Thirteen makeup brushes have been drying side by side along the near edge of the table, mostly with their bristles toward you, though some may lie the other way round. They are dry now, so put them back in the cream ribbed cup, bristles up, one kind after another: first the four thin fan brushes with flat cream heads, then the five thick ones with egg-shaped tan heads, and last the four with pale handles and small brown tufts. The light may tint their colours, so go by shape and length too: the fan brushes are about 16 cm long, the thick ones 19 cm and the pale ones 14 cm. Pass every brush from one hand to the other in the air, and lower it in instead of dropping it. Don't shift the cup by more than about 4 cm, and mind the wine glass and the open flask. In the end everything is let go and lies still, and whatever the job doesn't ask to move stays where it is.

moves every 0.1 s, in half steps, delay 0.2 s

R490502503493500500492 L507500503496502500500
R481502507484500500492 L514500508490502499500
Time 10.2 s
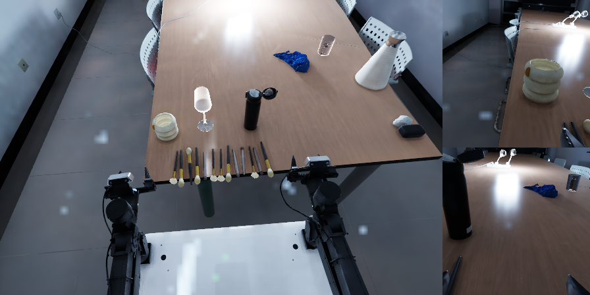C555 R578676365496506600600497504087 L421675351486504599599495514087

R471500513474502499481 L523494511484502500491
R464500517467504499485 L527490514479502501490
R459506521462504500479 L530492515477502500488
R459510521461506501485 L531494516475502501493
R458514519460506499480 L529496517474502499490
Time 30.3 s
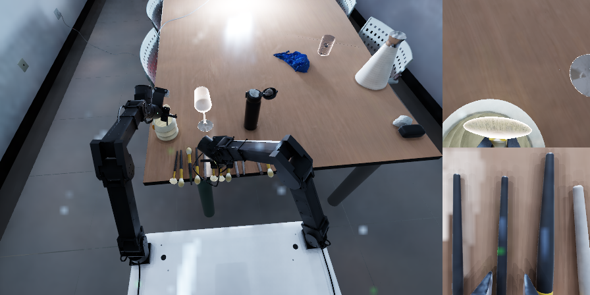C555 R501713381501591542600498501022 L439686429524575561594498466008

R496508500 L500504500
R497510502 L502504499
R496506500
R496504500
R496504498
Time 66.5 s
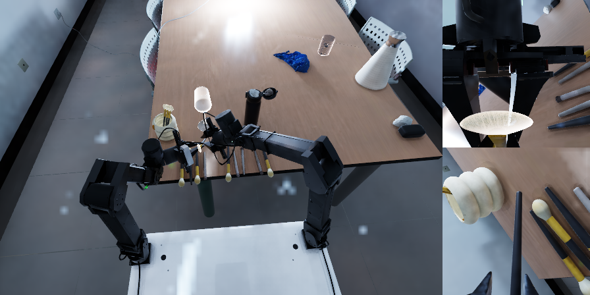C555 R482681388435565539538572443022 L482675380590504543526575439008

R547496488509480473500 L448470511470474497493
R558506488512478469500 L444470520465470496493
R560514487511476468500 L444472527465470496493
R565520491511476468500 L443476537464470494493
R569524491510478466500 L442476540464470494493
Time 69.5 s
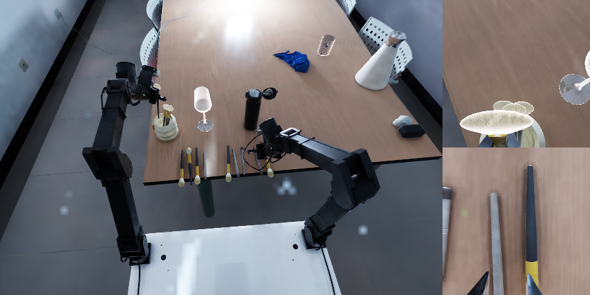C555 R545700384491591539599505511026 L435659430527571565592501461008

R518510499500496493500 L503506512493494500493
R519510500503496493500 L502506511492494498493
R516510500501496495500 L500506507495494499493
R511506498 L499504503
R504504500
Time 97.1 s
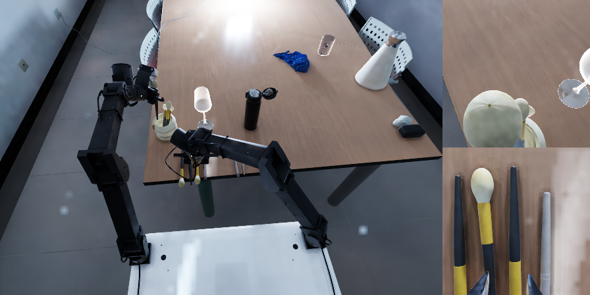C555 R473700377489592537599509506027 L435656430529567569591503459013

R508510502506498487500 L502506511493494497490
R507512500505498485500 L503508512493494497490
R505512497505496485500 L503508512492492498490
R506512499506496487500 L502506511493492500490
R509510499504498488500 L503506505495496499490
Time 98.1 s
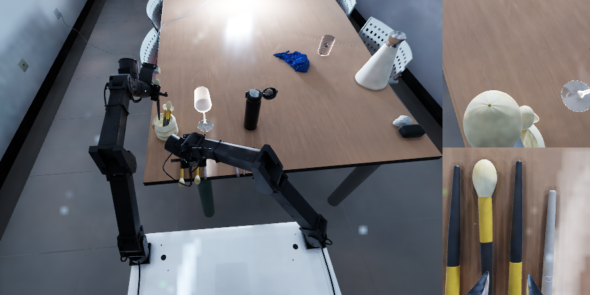C555 R472703376495592540599501510027 L435659433525572565594499466013

R507500503
R507504500
R504504500
hold
hold
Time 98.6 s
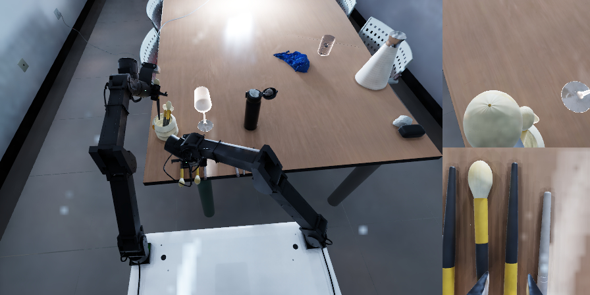C555 R473703376497591541599498510027 L435658433525572565594499466013

hold
R500508504 L499514498
R501516509 L496530498
R501528513 L493548497
R499532517 L493550497505500501490
R498532520 L490548499508500502490
R497526518 L491540501508500502490
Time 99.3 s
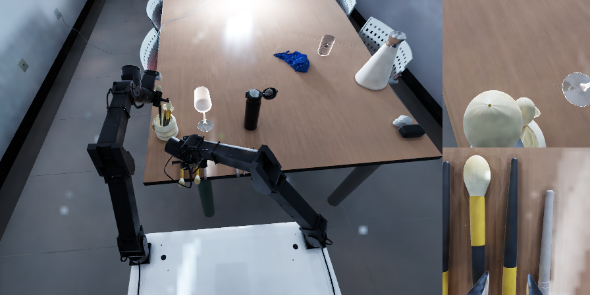C555 R473707377498591541599497511027 L435670432525574562594497466013

R496518512 L492522502508500502490
R496514509 L494514501507500500490
R497512507 L496512500505500501490
R497512507 L495512499
R496510505 L495508499
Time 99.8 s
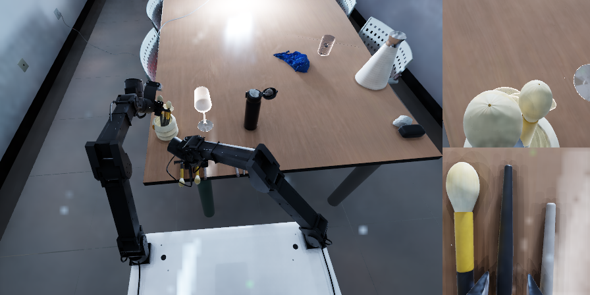C555 R474712381499591542599497510027 L434679431525573563594497466013

R496508505 L495504499
R498508504 L496502500
R498508504 L496502500
R496508505 L496504500
R495506503 L496502500
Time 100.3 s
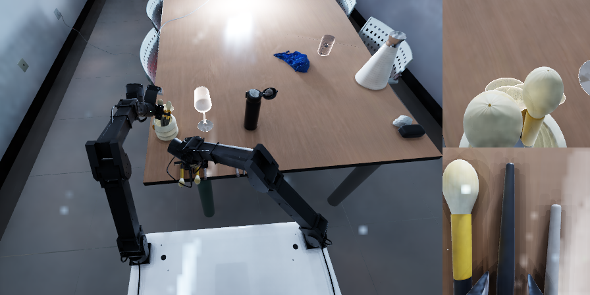C555 R473714381498591542599497511027 L434684430525573563594497466013

R497504502 L496496500
R497504502 L497492502
R497504502 L498490501
L497490499
L497490499
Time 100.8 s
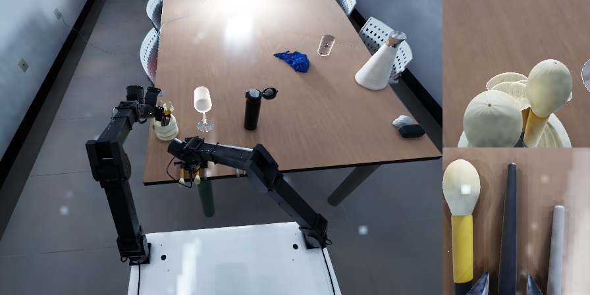C555 R473714381498591542599497511027 L433685430525573564594497466013

L498490501
L498492501
L498496501
hold
hold
hold
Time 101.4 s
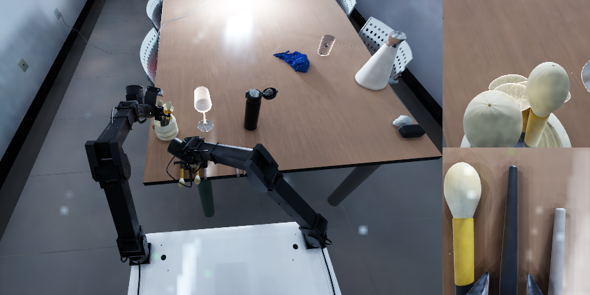C555 R473714382498591542599498511027 L433684430525572565594498466013

hold
R501502497498502501473 L500500500502500499516
R501502497498502501473 L500500500502500499516
R505502497499502498486 L500500500500500500513
R506502499499500498489
R506502499499500498489
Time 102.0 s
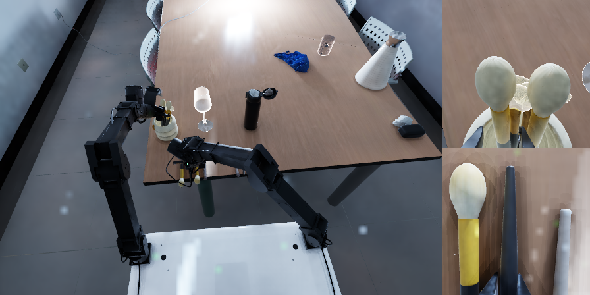C555 R472714382496591541599499511012 L433684430525571565594499466027

R506502499499500498489
R506502499
R506486499497504502490 L498492489505506501500
R506470499495506508490 L495480480510510501500
R507446500488510519490 L496466463523520503500
R500422504486514532490 L499458452530526503500
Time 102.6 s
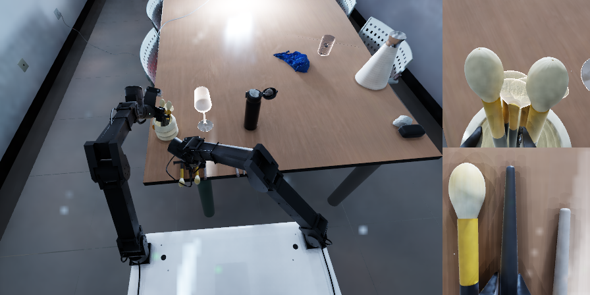C555 R473714381497592539600499510012 L433683428526571565593499463027

R495414510489518540490 L509460445535530504500
R495424510488518542490 L516464446535530504500
R496438509487518541490 L526472442535530504500
R495440510487518541490 L530478442535530504500
R493440511488518542490 L535484439535532504500
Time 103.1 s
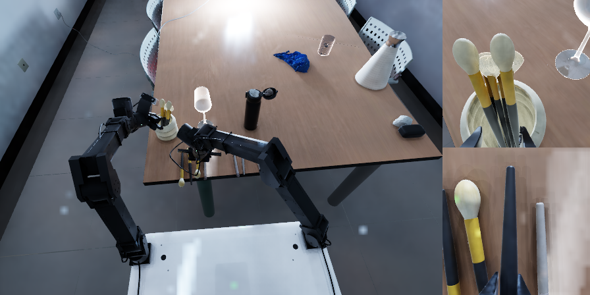C555 R476702382480594528597522495012 L434675414540555574584511446027

R491442512488516542490 L538486439535532504500
R492446514488516542490 L542492439534530505505
R492448514488516542490 L544494438534528505506
R490456511495512531490 L532496460524518504500
R490456511495512531490 L533498461523520503500
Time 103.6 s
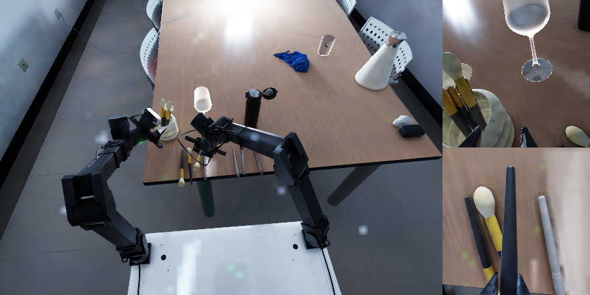C555 R478696383461590520588543479012 L442673400554539574571527435031

R493454511493514535490 L540504450525522503500
R489456509495510531490 L535504458520520502500
R493454516497512530490 L536498459523520503500
R495454515493512535490 L543502451527522502500
R492458510495508531490 L534504460520518502500
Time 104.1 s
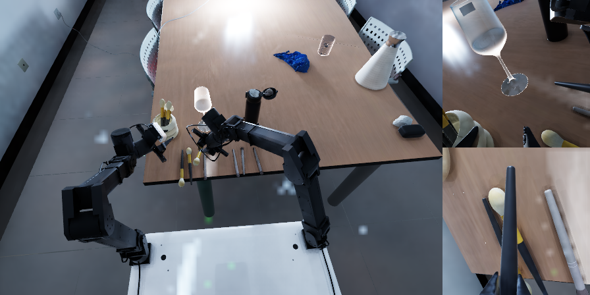C555 R479692384447583518575556465012 L450673390565527571560540430033

R492456514496510533490 L537502461523520503500
R495454515494514536490 L544504452528524504500
R495450515490516541490 L557506447531530505505
R496446516489516544490 L560502452534530505505
R496450516493514539490 L563500476535528504500
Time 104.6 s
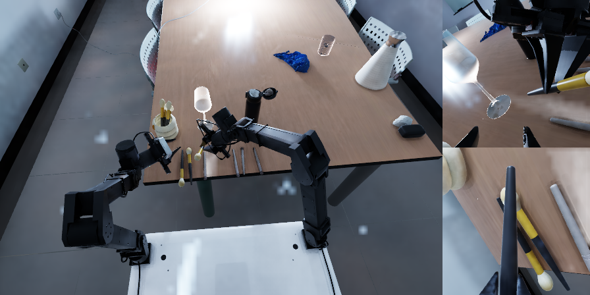C555 R480689386431571516556566450012 L461674378577515561545556430035

R494452513496512533490 L562504498530526503500
R492458510502506522490 L540502504520516502500
R490462506505502516490 L531498509515510502500
R489466505506500510490 L530500515513508502500
R491468505507498507490 L531504516510508501500
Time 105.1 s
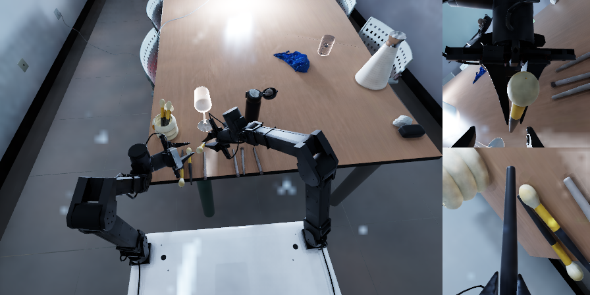C555 R482686388422560519540570440012 L473674375587505549531571437037

R491470505507498507490 L524504513507506500500
R490470503507498507490 L518504510
R493476504506500506490 L512504509503502501500
R496482505505500504490 L512506509
R497492502 L513506511
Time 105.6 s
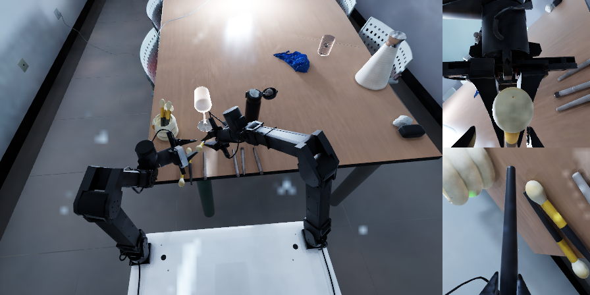C555 R481683389421558520538572441012 L478674378590503544527574439037

L513506511503500501500
L512506509
L507506507
L503504505
L499504503
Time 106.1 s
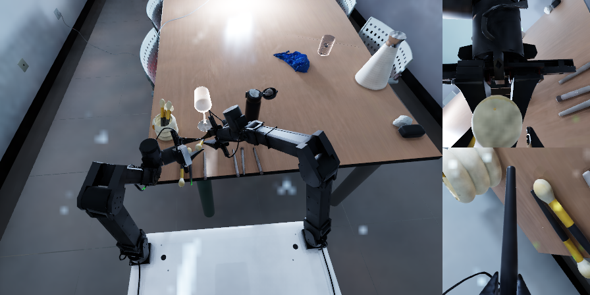C555 R481682389420557520537573442012 L482674379590503543526576440037

L499506503
L498506504
L498506504
L498504501
hold
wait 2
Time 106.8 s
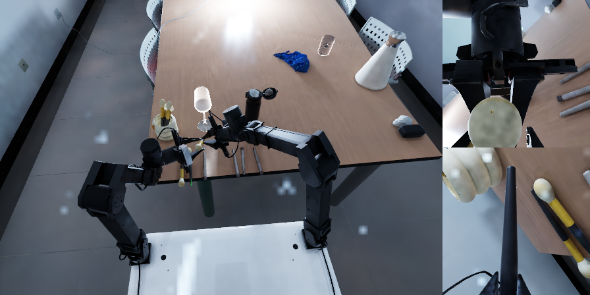C555 R481682389420557520537573442012 L482675379590503543526576440037

L500502500500500500462
L500502500500500500462
L500500500500500500477
L500500500500500500488
L500500500500500500488
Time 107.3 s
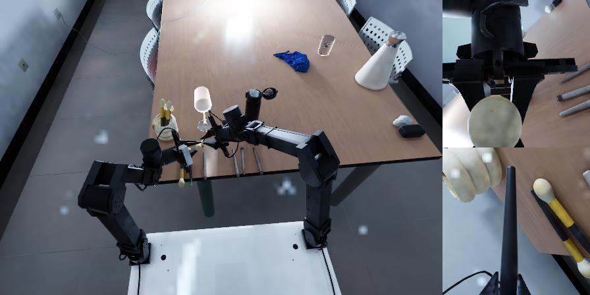C555 R481682389420557520537573442012 L482675380590503543527576440013

L500500500500500500488
R500500500500500500516
R500500500500500500516
R500500500500500500513
hold
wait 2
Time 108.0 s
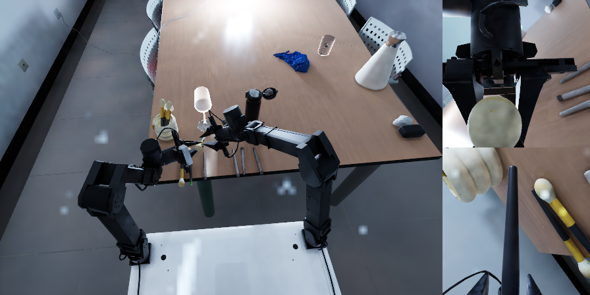C555 R480682389420557520537573442027 L482675380590503543527576440013

hold
R505498497503496493500 L490494499493496500490
R511494495505494490500 L480486498487490498490
R515498491511490479500 L462472502479480496490
R514502489516486472500 L450466510471474494490
R508512483517484466500 L444468520466472495490
R505518481516482465500 L444470527464472494490
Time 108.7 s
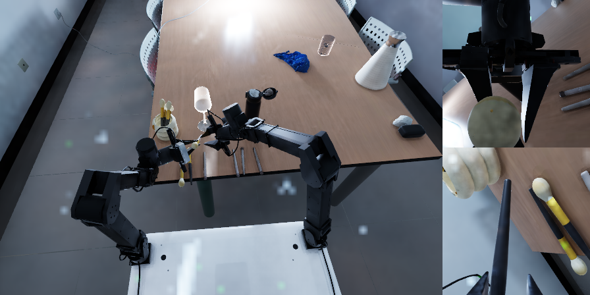C555 R482681388423561519545572447027 L477671380586506550532571437013

R500528481516484465500 L444472534464472494490
R500534484515484463500 L446472538464470494490
R497536483515484463500 L447474544465470496490
R497534483516484465500 L446472547466472495490
R501528490510490475500 L464484529478482495490
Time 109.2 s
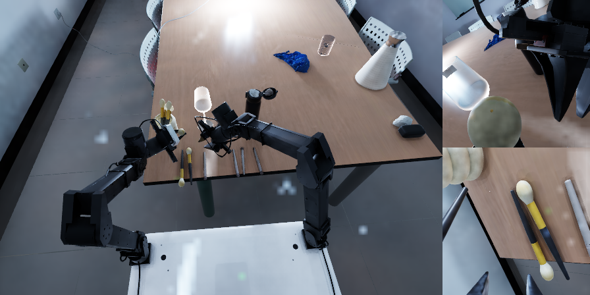C555 R480682384439577519569564466027 L463663389571520567552550431013

R499528491510490475500 L466490532476482496490
R494530490513488471500 L461484543474480495490
R500528493509492476500 L465482535481482495490
R496530486509490476500 L466486537479482496490
R493530488511488472500 L463484546474480495490
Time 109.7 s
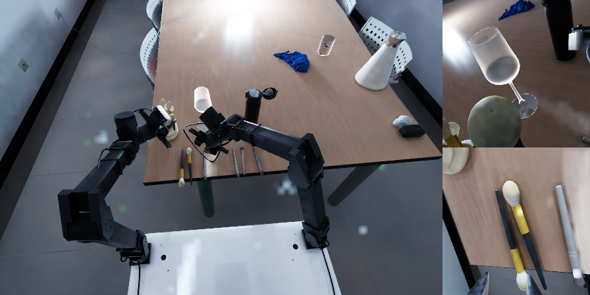C555 R477687380451585521582553479027 L453658398560530574564536433013

R499526494511490477500 L466484537479482496490
R496530486510488475500 L466488537478480495490
R493532488515488470500 L464486548474478495490
R498530492510492475500 L469488538482482497490
R497530488509490473500 L471494537477480497490
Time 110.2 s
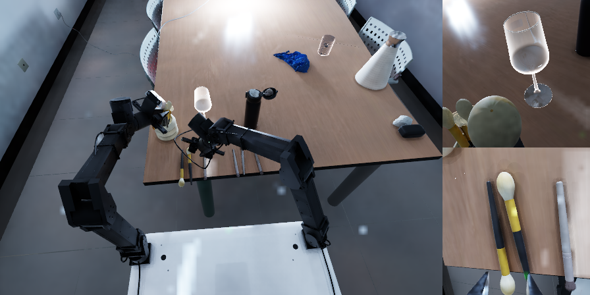C555 R474690378463589526591540491027 L446655409550542576575523438013

R491532489514488468500 L468490548474476495490
R489538490518486464500 L465490559468472494490
R490540480515486463500 L471498553468474494490
R500528488509490473500 L481506530476482496490
R504524495510492478500 L489510523481484495490
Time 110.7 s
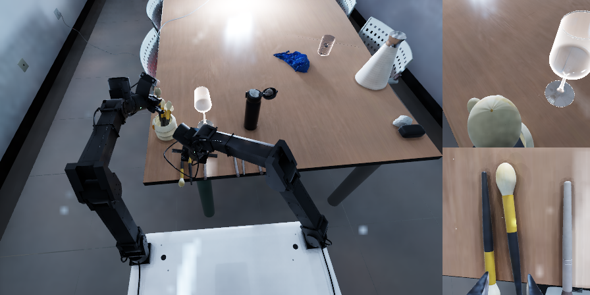C555 R469696374478592532597522504027 L438653422537556574586511450013

R500522496510492478500 L492504526484484496490
R501524497511494477500 L493504527484484496490
R502524492508494479500 L496506521485488498490
R505516497507496484500 L497504511489492497490
R508514502506498487500 L500504507492494498490
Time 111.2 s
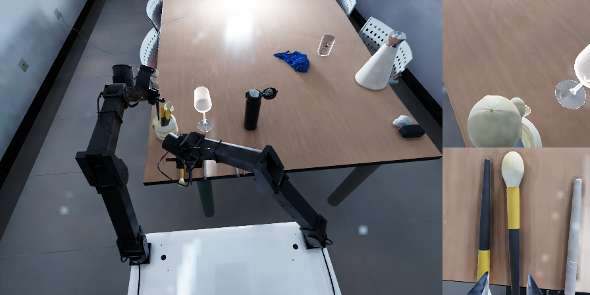C555 R467699372486592537599510511027 L436655428530565570591504458013

R508514502506498487500 L501502509495494499490
R507516500505496485500 L502504511495492499490
R505516497505496485500 L503504510493492497490
R506516499505496485500 L503504510493492497490
R507514500504498488500 L502502508495496499490
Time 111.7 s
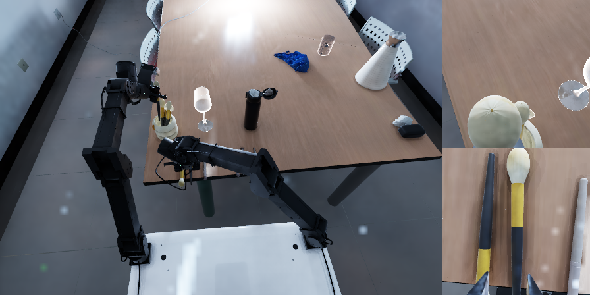C555 R465701371490591539599505514027 L436657431526569568593500463013

R511510503503500489500
R512508504502500492500
R512508504502500492500 L501494497
R511508503502500492500 L499494498
R511508503503500493500 L499494498
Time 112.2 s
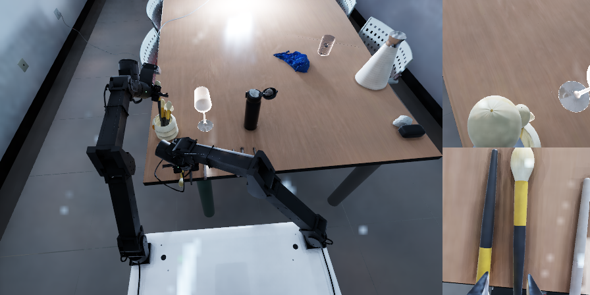C555 R465702371492591540599501515027 L436658432525571566594499466013

R510506501 L502494499
R505502501 L502496499
R499496503
R498494501
R498494501
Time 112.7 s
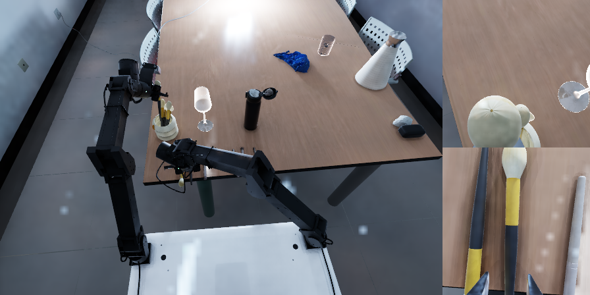C555 R466704371496591541599498515027 L436658432525571566594499466013

R498496501
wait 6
R500508504 L499514498
R500516507 L498528497
R501528513 L498550497
R500538516 L497562495
R500542516 L498562497
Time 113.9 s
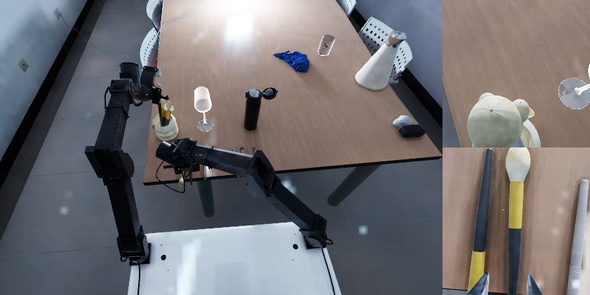C555 R465704372494591542599499516027 L436663430525572565594498466013

R502544515 L497550499
R502536508 L498530501
R501530506 L498524501
R502528503 L497522499
R502528503 L497522499
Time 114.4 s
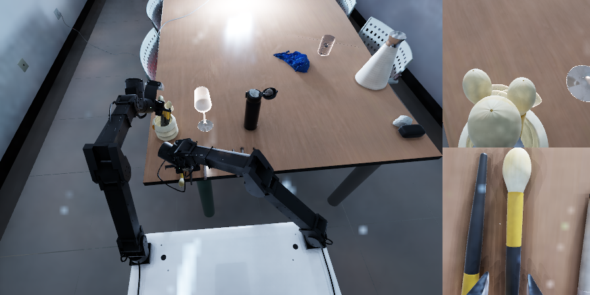C555 R465709376494590542599499515027 L436676429525571565594498466013

R503526501 L500518500
R503524501 L500512500
R503524501 L502512499
R503524501 L500512500
R503524501 L500512500
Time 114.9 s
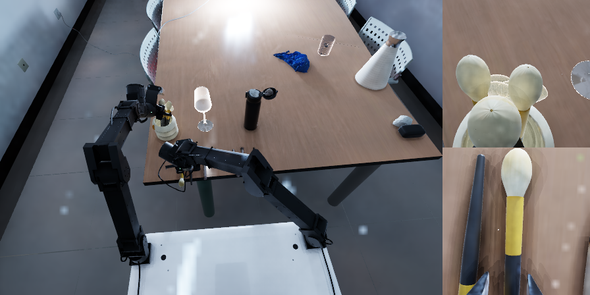C555 R465711376494590543599499516027 L435680428525571566594498466013

R503524501 L500512500
R503520498 L500508500
R503518498
R503516498
R503516498
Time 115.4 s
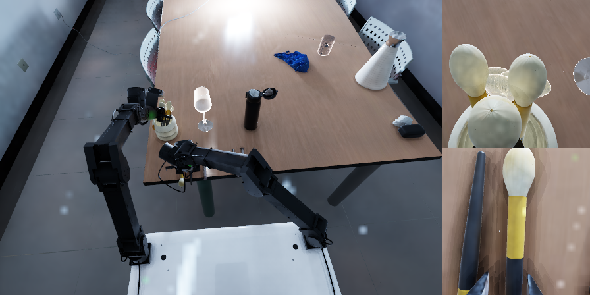C555 R465712376494590543599499516027 L435683428525571566594498466013

R502516496
R502514496
R501508497
R501504497
R501504497
